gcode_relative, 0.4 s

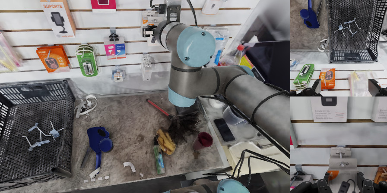R 569 -159 584, 89 3 -45, 3 -100 0, 53. L 380 363 623, 49 1 -87, 0 100 0, 88. Camera 59 -2 930, 52 -16 -84, -16 -98 9

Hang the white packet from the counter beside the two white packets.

T1 G91 G1 X15.4 Y0.4 Z-9.2 A0.1 B-7.7 C0.2 S12.9
